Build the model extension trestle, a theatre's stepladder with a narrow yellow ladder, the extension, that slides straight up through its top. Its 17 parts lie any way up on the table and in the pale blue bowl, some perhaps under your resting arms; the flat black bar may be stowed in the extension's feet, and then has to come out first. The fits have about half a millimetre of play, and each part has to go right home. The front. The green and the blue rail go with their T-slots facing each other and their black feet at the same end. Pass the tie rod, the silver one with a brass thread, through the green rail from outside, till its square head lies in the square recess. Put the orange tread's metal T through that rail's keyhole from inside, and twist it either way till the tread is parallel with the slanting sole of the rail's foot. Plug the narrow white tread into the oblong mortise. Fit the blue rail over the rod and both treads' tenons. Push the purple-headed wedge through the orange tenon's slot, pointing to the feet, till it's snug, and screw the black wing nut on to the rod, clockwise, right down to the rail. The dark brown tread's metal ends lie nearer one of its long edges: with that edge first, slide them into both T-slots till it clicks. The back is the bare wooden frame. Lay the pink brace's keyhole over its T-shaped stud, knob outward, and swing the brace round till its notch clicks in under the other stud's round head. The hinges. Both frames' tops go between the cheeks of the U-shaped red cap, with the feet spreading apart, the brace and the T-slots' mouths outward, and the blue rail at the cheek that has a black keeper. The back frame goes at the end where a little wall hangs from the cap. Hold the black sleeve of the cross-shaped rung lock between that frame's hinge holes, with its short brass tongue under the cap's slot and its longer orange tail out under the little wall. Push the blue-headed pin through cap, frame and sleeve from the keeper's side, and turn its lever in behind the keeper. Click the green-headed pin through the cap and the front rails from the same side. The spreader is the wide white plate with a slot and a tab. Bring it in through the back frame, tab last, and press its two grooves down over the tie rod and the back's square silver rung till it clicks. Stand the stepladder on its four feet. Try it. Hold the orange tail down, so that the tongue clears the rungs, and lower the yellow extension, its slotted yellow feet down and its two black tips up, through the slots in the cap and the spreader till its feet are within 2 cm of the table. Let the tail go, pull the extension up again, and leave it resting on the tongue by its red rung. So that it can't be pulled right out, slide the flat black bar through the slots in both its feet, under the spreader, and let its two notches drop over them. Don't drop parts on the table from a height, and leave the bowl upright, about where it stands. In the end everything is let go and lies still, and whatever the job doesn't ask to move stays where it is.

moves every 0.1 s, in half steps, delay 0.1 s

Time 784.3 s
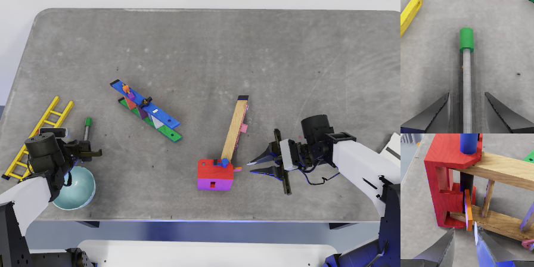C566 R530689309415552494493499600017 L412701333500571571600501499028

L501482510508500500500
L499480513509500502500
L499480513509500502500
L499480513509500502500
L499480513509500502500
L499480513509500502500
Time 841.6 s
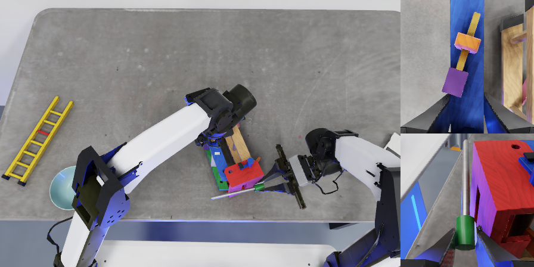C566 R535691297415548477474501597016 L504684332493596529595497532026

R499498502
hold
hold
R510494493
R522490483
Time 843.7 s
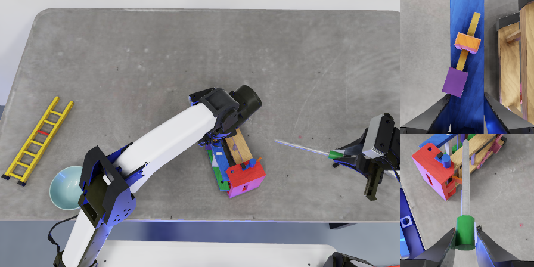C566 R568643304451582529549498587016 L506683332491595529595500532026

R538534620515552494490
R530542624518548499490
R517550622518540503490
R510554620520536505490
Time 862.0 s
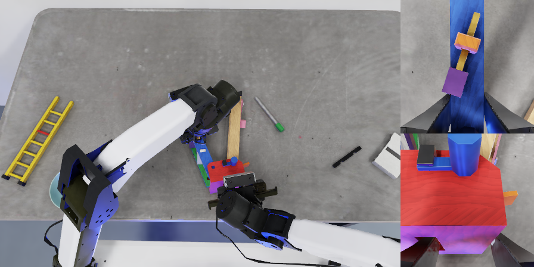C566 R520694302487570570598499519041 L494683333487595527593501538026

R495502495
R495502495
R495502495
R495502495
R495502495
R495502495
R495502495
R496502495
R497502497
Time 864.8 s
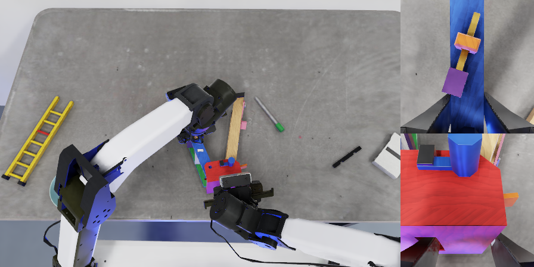C566 R517694302489571570599500515041 L492683334487595527593502537026

R485500500 L495500504
R485500500501506502490 L495500504
R484500500 L495500504
R485500500500506500490 L497500503
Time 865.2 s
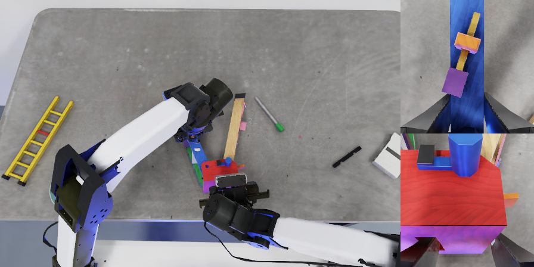C566 R514694302492571570599500512041 L490683334487595527593502537026

R485500500 L499500502
R485500500501504502490 L499500502
R486500502 L499500502
R486500502501504502490
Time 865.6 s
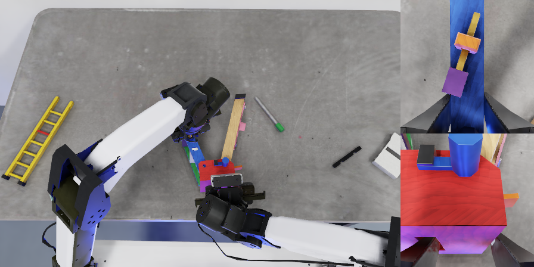C566 R513694302494571571600500509041 L488683335487595527593502537026

R488500501 L501500502501502498490
R490500501
R492500500 L504500501
R492500500 L504502501
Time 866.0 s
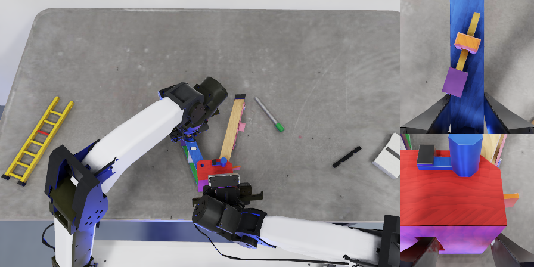C566 R512694302495571571600500508041 L488683335487595528593502537026

R494500500 L504502501
R494500502 L504500501
R494502502 L504500501
R494502500 L504502501
R494502500 L504502501
R494500502 L504500501
R494502502 L504500501
R494502500 L504500501
R494502500 L504500501
R494502502 L504502501
R494500502 L504502501
R494500502
R494502500
R494502500
R494502500
R494500502 L504498501
R494498502 L504498501
R494498500 L504498501
R494500500 L504498501
R494500502 L504498501
R494500502 L504500501
R494500500 L504500501
R494500500 L504498501
R494500502 L504498501
R494500502 L504498501
R494500502 L504500501
R494500500 L504500501
R494500500
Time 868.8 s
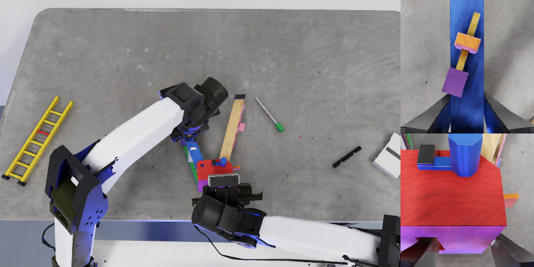C566 R512694302495571571600500508041 L488683335487595528593502536026

R494500502
R494500502
R494500502
R494500500
R494500500 L502500501501500498490
R494500502
R494500502 L502500501503500495490
R494500502 L502500501502500493490
R494500502 L501500502502500493490
R494500500
R494500500
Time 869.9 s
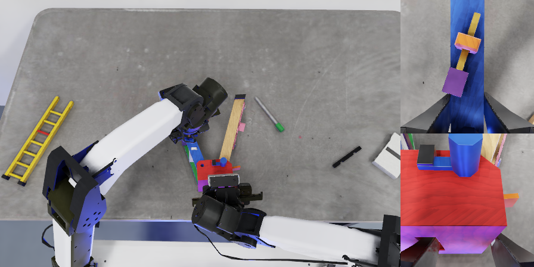C566 R512694302495571571600500508041 L489683335489595529593499536026

R494500502
R494498502 L500500500500500500490
R494500502
R494500502 L500500500499502502490
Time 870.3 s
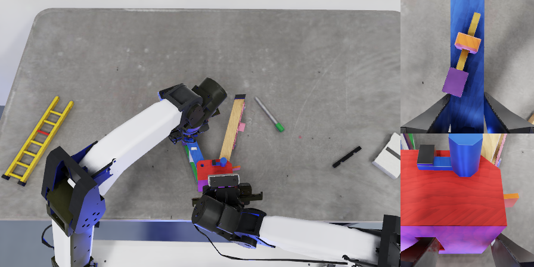C566 R512694302495571571600500508041 L489683335490595529593499536026

R494500502
R494500500
R494500500
R494500502
R494500502
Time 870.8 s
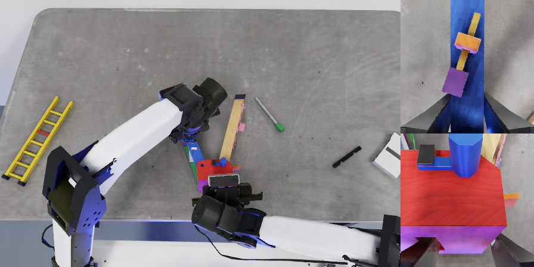C566 R512694302495571571600500508041 L489683335489595529593499536026

R494500502
R494498502
R494500500
R494500500
R494500502 L500498500499500502490
R494500502
R494500502 L499498498499500502490
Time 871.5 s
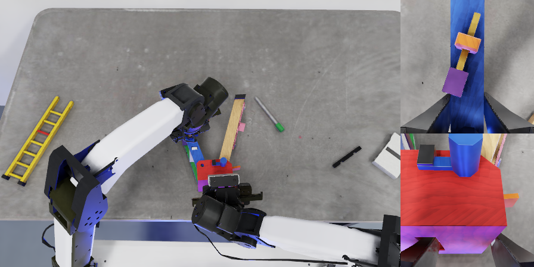C566 R512694302495571571600500508041 L489683335488595529593501536026

R494500500
R494500500
R494500502
R494500502
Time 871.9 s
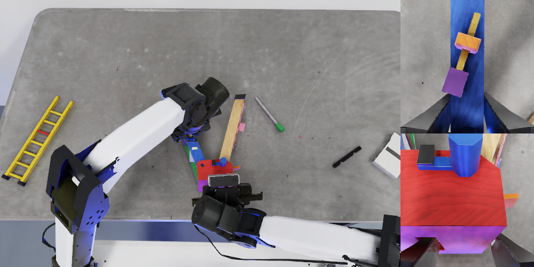C566 R512694302495571571600500508041 L489683335488595529593501536026

R494498502
R494500500
R494500502
R496500501
R496500501
R494500502
R494500502
R496500501
R498498501 L499500498
R501498502 L498502499
R502498501
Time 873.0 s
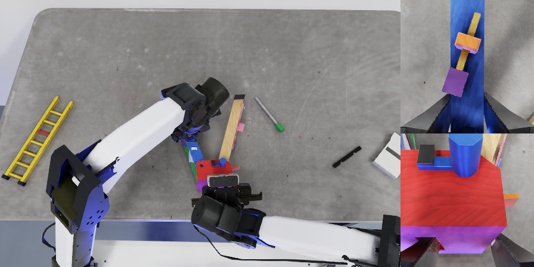C566 R512694302494571570600500508041 L489683335488595528593502536026

R502498501 L496502501
L494502502
R501498504 L494502502
R501498504502502499514 L494502502
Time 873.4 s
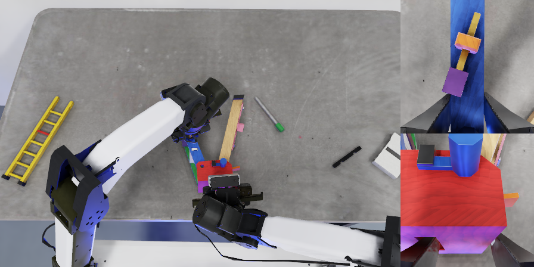C566 R512694301494571570600500509042 L489683334488595528593501536026

R501498504502502499507 L495502504
R501498504502502499505 L495502504
R509488516510506497500 L492502500
R509488516510506499500 L492502500
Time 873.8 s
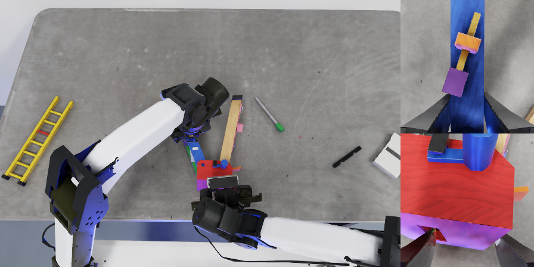C566 R511695300492574567599501511049 L490683335489595528593500536026

R509488516510506499500 L492500500
R509488516510506499500 L491502498
R509488516510506499500 L491502498
R511466495510506499500 L492502500
R511446474510506499500 L492502500
R525424477505508496500 L492502500
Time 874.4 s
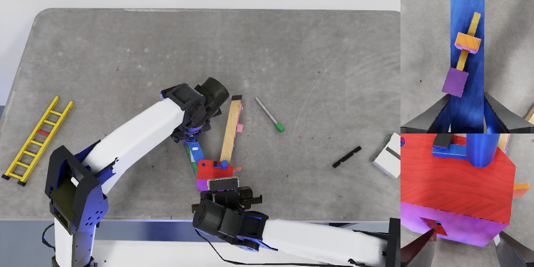C566 R510690294489575565599502514048 L490683335490595528593499536026

R542412493503510495500 L490502501
R575418531492506494500 L489502499
R600430560481500491500 L487500499
R604454590482490497490 L485500500
